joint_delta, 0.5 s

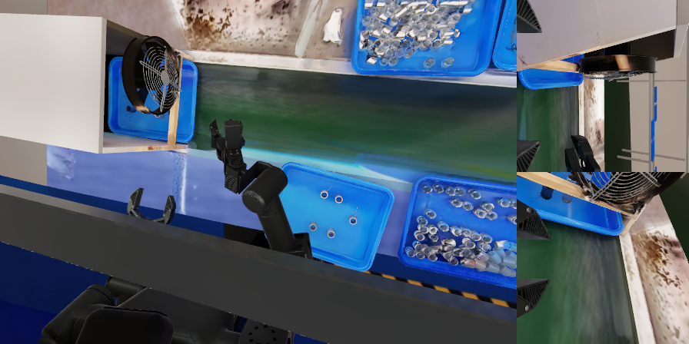R joints -7 -1 14 -110 -67 60 -42, 473 31 100, 57 45 -68, 7 -86 -51, 46. L joints 72 10 6 -148 7 -2 -3, 264 222 207, 95 -13 -27, -14 -99 0, 108. Camera 453 -329 977, -15 26 -95, 2 -96 -27

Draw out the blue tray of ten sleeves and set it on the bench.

R366500619698372365453499
